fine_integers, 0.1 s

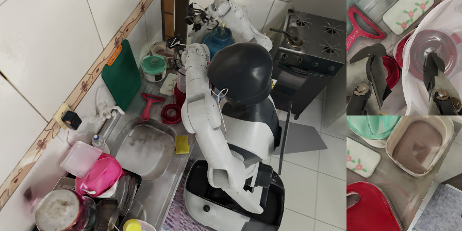R 455 -557 287, 70 39 -60, 48 -88 -2, 120. L 377 -224 353, 45 -43 -78, -65 -75 4, 36. Camera 95 578 1270, 18 -48 -86, -93 -37 1
45457,-55713,28706,-25356,-6356,-12645,12020,37749,-22352,35273,25747,-9423,8752,3551

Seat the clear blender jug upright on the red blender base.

45457,-55713,28706,-25356,-6356,-12645,12020,37722,-22369,36488,25460,-10065,8533,3688
